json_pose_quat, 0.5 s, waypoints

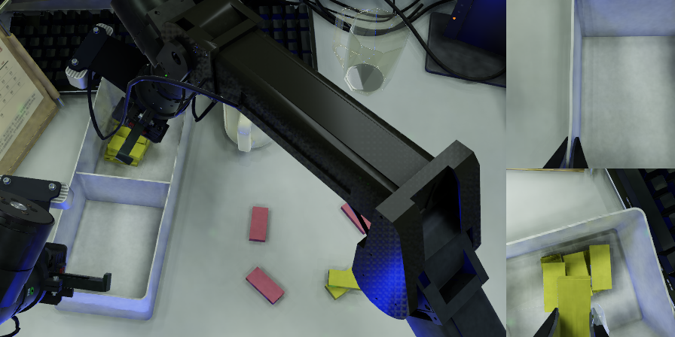R 439 102 88, 26 40 -88, 91 -40 9, 19. L 260 189 60, 56 -8 -83, -14 -99 0, 2. Camera -5 -5 711, 51 -4 -86, -1 -100 4
{"right": {"position": [0.439, 0.102, 0.088], "rotation": [0.094, -0.805, -0.540, -0.227], "gripper": 0.019}, "left": {"position": [0.260, 0.189, 0.060], "rotation": [0.021, 0.953, -0.065, 0.294], "gripper": 0.002}}

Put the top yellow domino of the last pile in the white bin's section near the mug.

{"right": {"position": [0.445, 0.113, 0.068], "rotation": [0.099, -0.790, -0.555, -0.239], "gripper": 0.007}, "left": {"rotation": [0.021, 0.953, -0.066, 0.294], "gripper": 0.000}}
